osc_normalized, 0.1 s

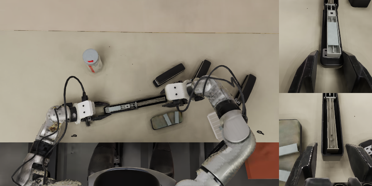R 271 -109 38, -17 68 -72, 97 23 -1, 39. L 228 83 10, 19 -88 -43, -98 -22 1, 29. Camera 153 -2 855, 16 -3 -99, 3 -100 3

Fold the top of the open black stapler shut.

[-0.001, -0.001, -0.011, 0.000, 0.000, 0.000, 0.06, 0.000, 0.000, 0.000, 0.000, 0.000, 0.000, 1.00]
